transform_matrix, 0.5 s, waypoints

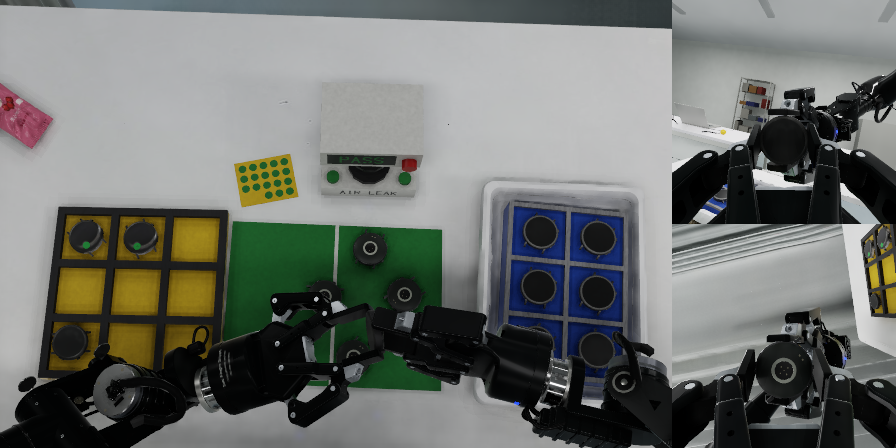R 292 -36 281, 20 98 -2, -21 3 -98, 50. L 285 -21 285, 30 -89 35, -95 -25 19, 46. Camera 155 0 1101, 28 2 -96, 7 -100 0
right matrix: 0.959 -0.207 0.196 0.292 -0.195 0.026 0.981 -0.036 -0.208 -0.978 -0.015 0.281; gripper: 0.050
left matrix: 0.084 -0.950 0.301 0.285 0.391 -0.246 -0.887 -0.021 0.917 0.192 0.351 0.285; gripper: 0.046

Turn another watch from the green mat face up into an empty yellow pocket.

right matrix: 0.960 -0.205 0.188 0.291 -0.188 0.022 0.982 -0.036 -0.206 -0.978 -0.018 0.281; gripper: 0.064
left matrix: 0.081 -0.950 0.302 0.287 0.393 -0.248 -0.886 -0.021 0.916 0.190 0.353 0.286; gripper: 0.028
